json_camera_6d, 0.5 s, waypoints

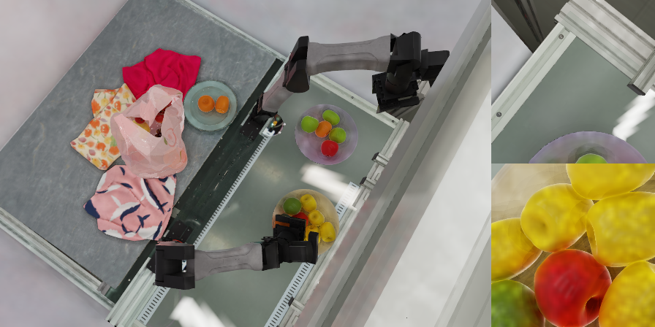R 133 217 968, 46 -19 87, 1 98 21, 74. L 404 -192 855, 36 19 91, 8 97 -24, 64. Camera 1053, 0 -19 -98
{"right": {"position": [0.133, 0.217, 0.968], "rotation": [0.890, 0.085, -0.448, 0.012, 0.978, 0.209], "gripper": 0.074}, "left": {"position": [0.404, -0.192, 0.855], "rotation": [0.929, -0.161, -0.334, 0.084, 0.968, -0.235], "gripper": 0.064}}

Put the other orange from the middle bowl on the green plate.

{"right": {"position": [0.133, 0.217, 0.967], "rotation": [0.890, 0.085, -0.448, 0.012, 0.978, 0.209], "gripper": 0.057}, "left": {"position": [0.401, -0.155, 0.857], "rotation": [0.932, -0.122, -0.340, 0.047, 0.974, -0.221], "gripper": 0.064}}
